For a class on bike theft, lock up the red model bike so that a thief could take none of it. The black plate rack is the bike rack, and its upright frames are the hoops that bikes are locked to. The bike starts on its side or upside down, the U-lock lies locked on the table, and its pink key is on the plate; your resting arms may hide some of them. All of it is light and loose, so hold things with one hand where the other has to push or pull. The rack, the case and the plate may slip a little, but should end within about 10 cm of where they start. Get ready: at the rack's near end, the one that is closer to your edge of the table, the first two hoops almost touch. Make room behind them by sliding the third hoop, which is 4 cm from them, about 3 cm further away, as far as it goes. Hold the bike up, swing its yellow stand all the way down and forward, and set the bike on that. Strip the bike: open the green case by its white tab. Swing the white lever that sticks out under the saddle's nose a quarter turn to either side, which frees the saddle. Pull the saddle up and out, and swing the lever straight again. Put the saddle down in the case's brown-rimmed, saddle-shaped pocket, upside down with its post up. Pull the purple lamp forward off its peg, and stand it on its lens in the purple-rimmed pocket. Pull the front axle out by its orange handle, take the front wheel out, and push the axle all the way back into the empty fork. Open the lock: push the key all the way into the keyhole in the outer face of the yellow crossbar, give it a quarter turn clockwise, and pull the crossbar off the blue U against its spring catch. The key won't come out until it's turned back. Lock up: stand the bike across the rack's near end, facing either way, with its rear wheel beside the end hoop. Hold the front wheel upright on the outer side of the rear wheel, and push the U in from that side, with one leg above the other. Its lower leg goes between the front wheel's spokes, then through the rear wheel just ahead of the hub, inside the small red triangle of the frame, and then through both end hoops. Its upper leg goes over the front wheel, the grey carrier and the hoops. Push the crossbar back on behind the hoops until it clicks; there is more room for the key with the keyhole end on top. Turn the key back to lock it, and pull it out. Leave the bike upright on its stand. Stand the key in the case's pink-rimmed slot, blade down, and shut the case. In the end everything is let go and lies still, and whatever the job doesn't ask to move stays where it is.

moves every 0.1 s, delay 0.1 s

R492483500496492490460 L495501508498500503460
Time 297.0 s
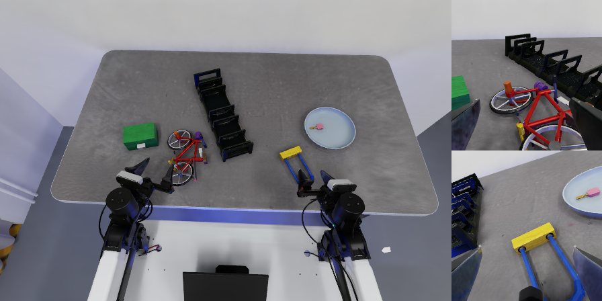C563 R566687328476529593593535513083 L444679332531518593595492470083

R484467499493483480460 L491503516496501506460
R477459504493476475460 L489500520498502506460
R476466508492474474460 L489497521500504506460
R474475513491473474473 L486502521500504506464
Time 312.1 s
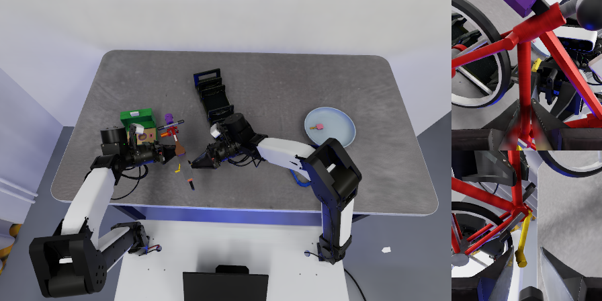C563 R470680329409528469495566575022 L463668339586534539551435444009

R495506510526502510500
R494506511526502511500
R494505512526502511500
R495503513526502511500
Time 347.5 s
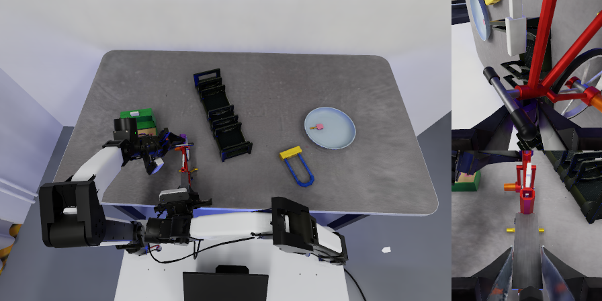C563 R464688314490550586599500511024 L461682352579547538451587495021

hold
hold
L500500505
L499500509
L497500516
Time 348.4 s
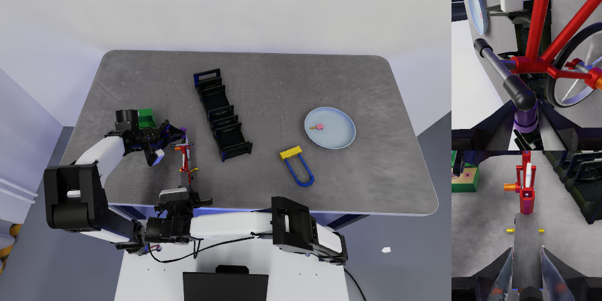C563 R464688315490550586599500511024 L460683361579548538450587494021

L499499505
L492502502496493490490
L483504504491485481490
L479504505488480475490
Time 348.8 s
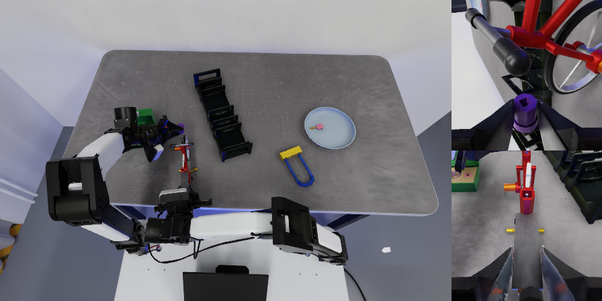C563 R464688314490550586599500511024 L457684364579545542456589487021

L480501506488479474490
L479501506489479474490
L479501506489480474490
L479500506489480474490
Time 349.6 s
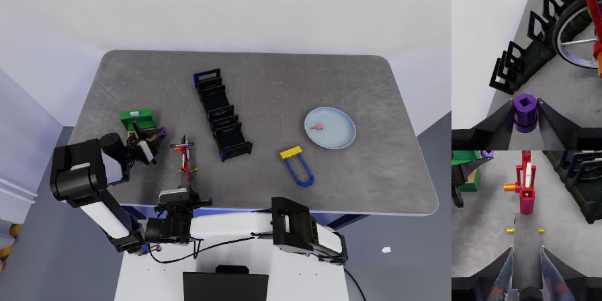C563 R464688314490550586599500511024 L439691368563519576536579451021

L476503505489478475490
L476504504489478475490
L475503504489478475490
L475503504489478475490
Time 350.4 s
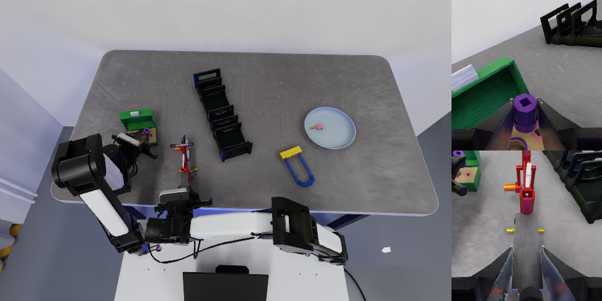C563 R464688314490550586599500511024 L421696372526521594591527469021

L476508502487478475490
L485505502492486484490
L494502500498494493490
hold
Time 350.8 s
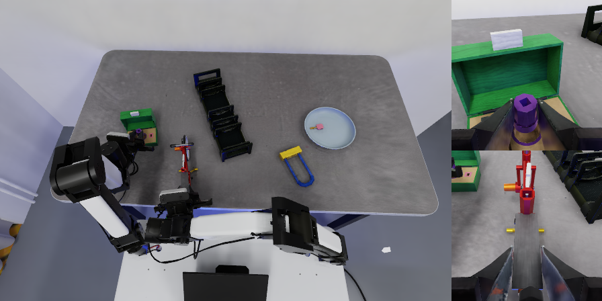C563 R464688314490550586599500511024 L414699373509531595599500490021

L501496500
L501496500
L501496500
L500497501
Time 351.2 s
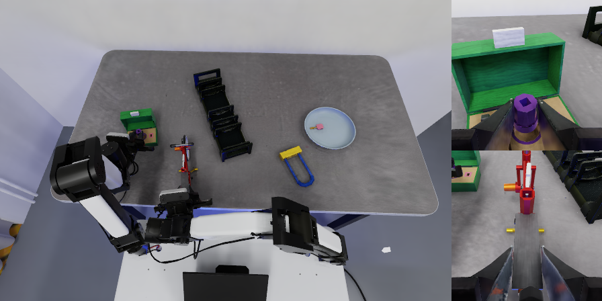C563 R464688314490550586599500511024 L414699373509530595600499491021

hold
hold
hold
hold
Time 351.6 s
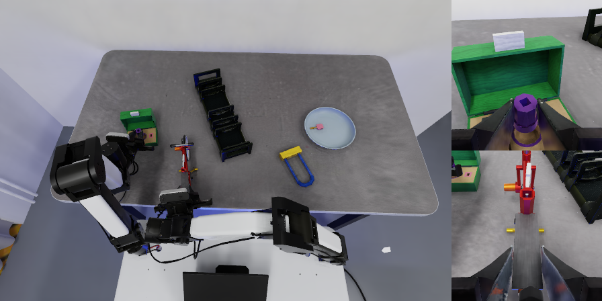C563 R464688314490550586599500511024 L414698373509529595600500491021

hold
R500500500500500500516 L501504500498501500490
R500501500500500500516 L501509500496503499490
R501495492500500500512 L501511500496503499490
R502488485 L501510499
R503485480 L501508500
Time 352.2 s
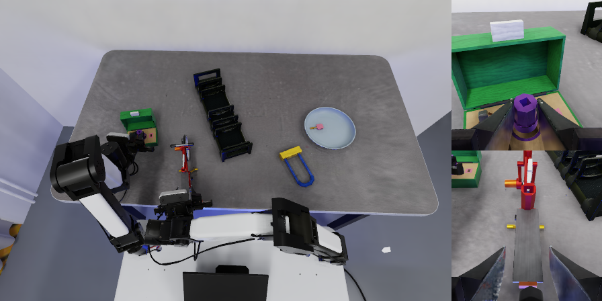C563 R464687311490552585599499513038 L414702373511533594599498489021

R504485480 L500506501
R504489491 L500505501
R503494500503501500500 L500505501
R502497504503501500500 L500503500
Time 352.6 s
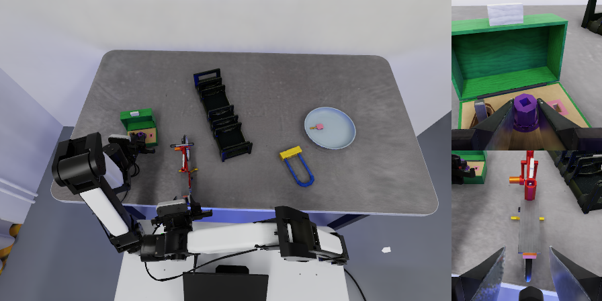C563 R465684304489552585599499513038 L414705373511533594599497489021

R501497505
R501497505
R501496505
R501497503
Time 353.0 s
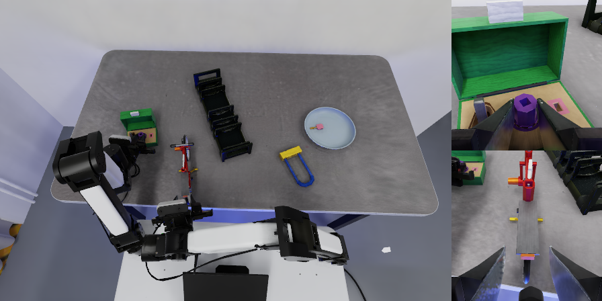C563 R465683305490551586599499513038 L414705373512533594599498489021

R500498502
hold
hold
hold
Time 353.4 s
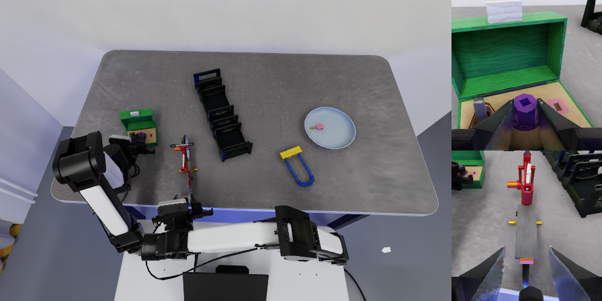C563 R465683306490550586599499512038 L414705373512533594599498488021

hold
R509484507500492500486 L500500500500500500514
R518467514500483499486 L500500500500500500514
R515460522499475500493 L499492492500500500510
R510466526499470500500 L499483484
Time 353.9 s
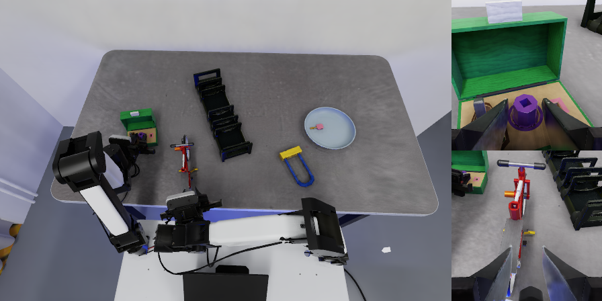C563 R472675310480550584597499524025 L414704372512533594599498488032

R503482528499467498500 L502470480499503501500
R498487530500466498500 L506462480498507502500
R494494531500465498500 L517480483496518504500
R493498531501465499500 L527503486493528505500
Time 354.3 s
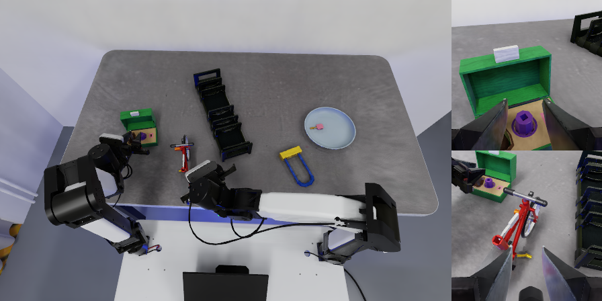C563 R477668325449553568579498561025 L416690365519531593598503479032

R490503532501464500500 L531511488492532506500
R489506532501464500500 L531507490495533507500
R487511533501464500500 L530507489496533507500
R485513534501464501500 L530507488496532507500
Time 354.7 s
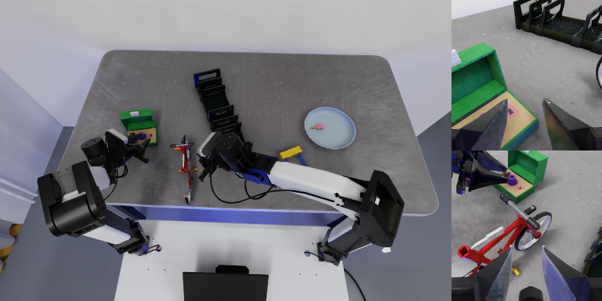C563 R476673342429556543550498587025 L426693362552541575580508441032

R483519534501465501500 L531507487496532507500
R482524532500466501500 L531506487495533506500
R481531528500470501500 L531506486495533506500
R481534525500473501500 L531506484495533506500
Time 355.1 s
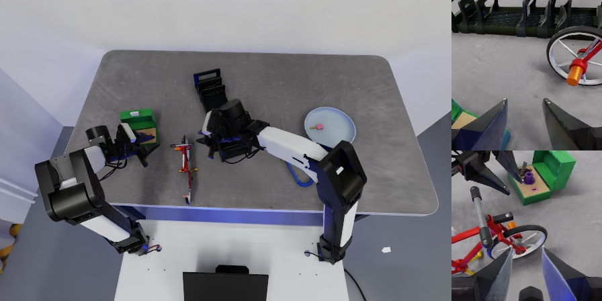C563 R471683359419557513515498599025 L436695359573550547549511413032

R480536523499476501500 L531505483495533506500
R480537523499478501500 L530505483495533506500
R488523510499486501500 L518503487496521504500
R496509496498492502500 L507501490497508501500
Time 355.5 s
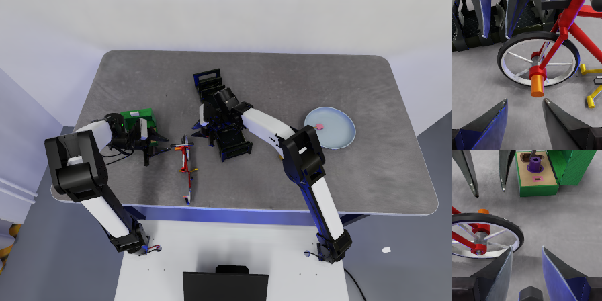C563 R465696369419558496494498600025 L446697356581556518515510402032

R496495493499495503500 L501499495
R496494494499496504500 L501499497
R497497494498497503500 L501499497
R497497495498497503500 L501499497
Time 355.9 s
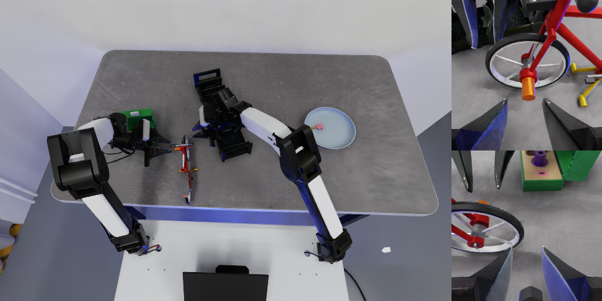C563 R465697369419558493490499599025 L446697355581557515511510401032

R497498497 L501499497
R498499498 L501499498
hold
hold
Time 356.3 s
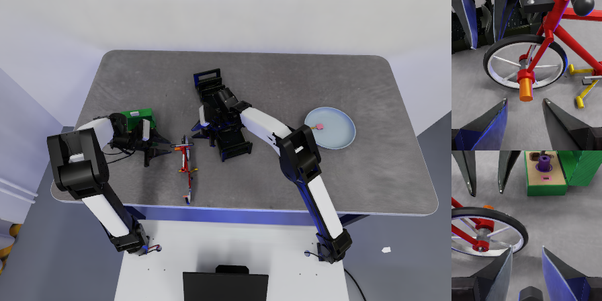C563 R465696368418556491489499599025 L447697354581557514511509401032

hold
R492505499 L507505501
R485509498 L514510502
R481512497501501500500 L517513504
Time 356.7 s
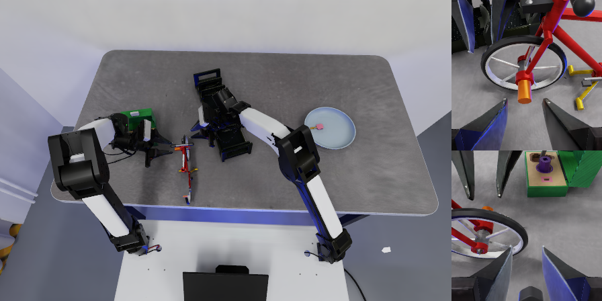C563 R463697368417556490488499599025 L448698354581557513511508401032

R481512498 L517513506
R488506502 L510509505
R496502503 L503504503
R501499504 L499501502
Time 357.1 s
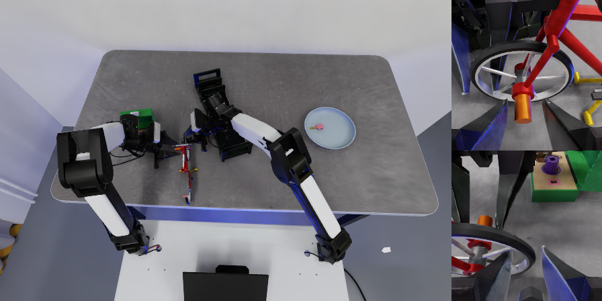C563 R457701366417556490487499599025 L454702355581557514510509401032

R502500504
R502500504
R502500504
R501500503
hold
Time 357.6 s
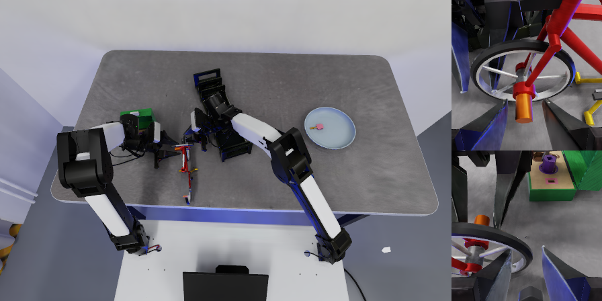C563 R457701367418556491489498599025 L454702355581557514511508401032

hold
hold
R500499501500500500476 L500501500500500500468
R500499501500500500476 L500500500500500500468
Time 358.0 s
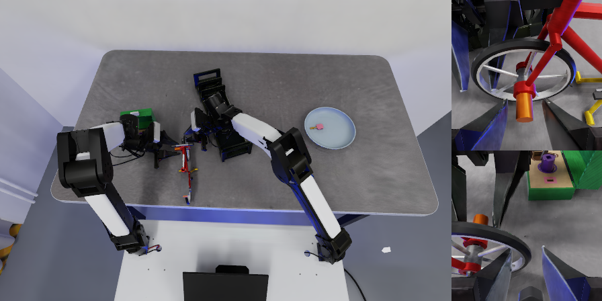C563 R457701367417556492489498599011 L454702355581557514511508401018

R500500500500500500490 L500500500500500500482
R500500500500499500493 L501500499500500500487
R500500500500499500493 L496500499500500500487
R500500499500500500493 L492500498500500500487
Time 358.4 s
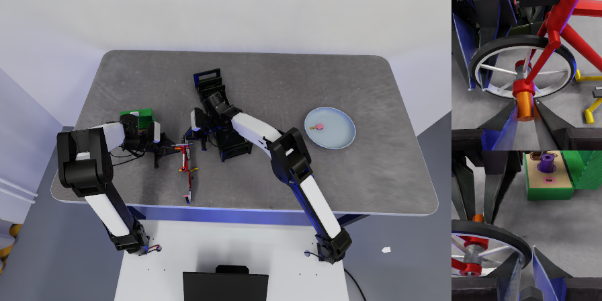C563 R457701367418556492489498599008 L453702355581557514511509401014

L488500497
L488499498
L488499499
L488499499
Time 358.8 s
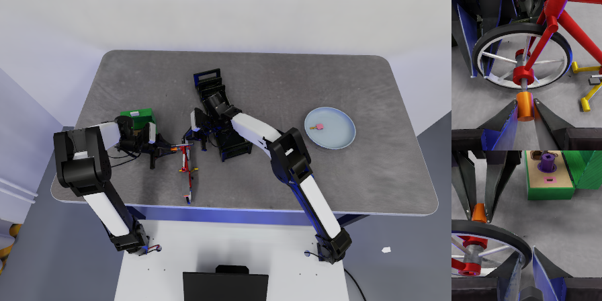C563 R457702367418556492489498599008 L449703354581557514512508401014

L493499500
L497499500
hold
hold
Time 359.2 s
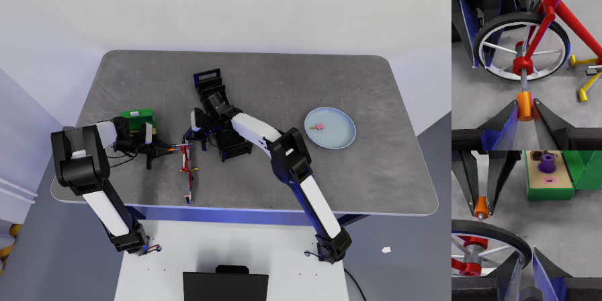C563 R457701367418556492489498599008 L447703354581557514512508401014

hold
hold
R499497507503500501493
R498493514506500501493
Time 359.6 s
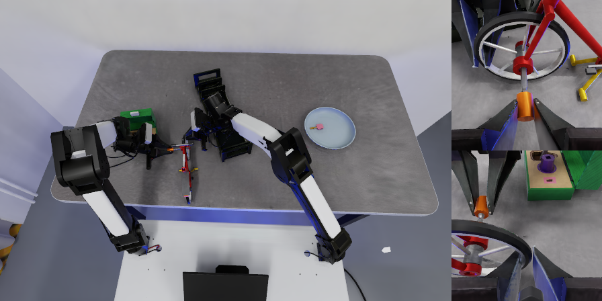C563 R457701367418556492489498599008 L447703354581557514511508401014

R497485524513500502493
R497483528518500502493
R496481529521499502493
R495480529523499503493
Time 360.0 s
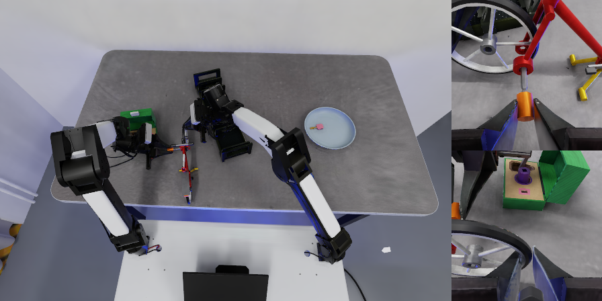C563 R456694376416554502490480597008 L447703354581558514511508401014

R497490518515500502493
R498499507506500501493
R514504501
R530505500
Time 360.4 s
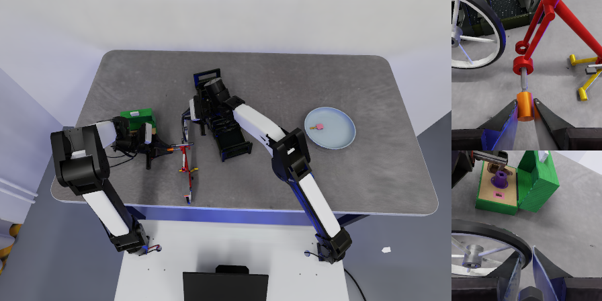C563 R456691382415552511490465593008 L447703354581558514511508401014

R525507487498499501493
R512508475496499502493
R499511463494498502493
R495512460493497502493
